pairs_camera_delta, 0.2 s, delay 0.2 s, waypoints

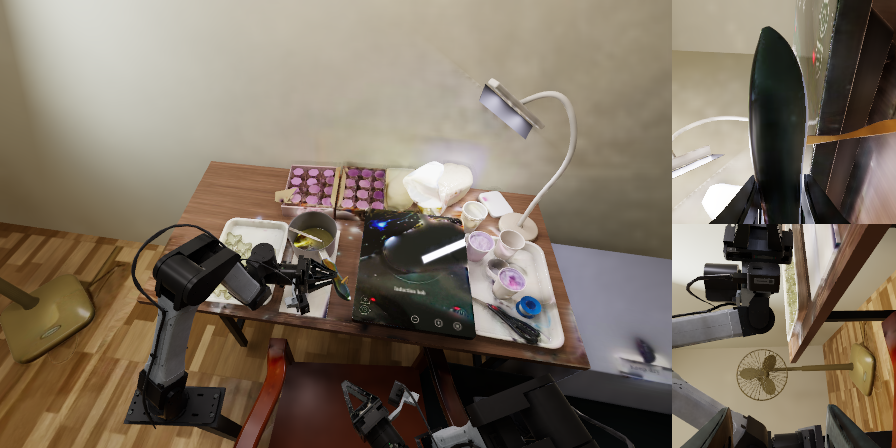R 27 356 690, -60 -57 56, 8 65 76, 45. L -11 141 853, 100 6 -3, -2 67 74, 21. Camera 847, 0 -62 -78

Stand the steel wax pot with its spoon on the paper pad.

R: position x=+5 y=+3 z=+3 rotation rx=-0.2 ry=+0.1 rz=-2.0 grip=+1 | L: position x=+5 y=+4 z=+5 rotation rx=-1.9 ry=-0.5 rz=+0.2 grip=-2
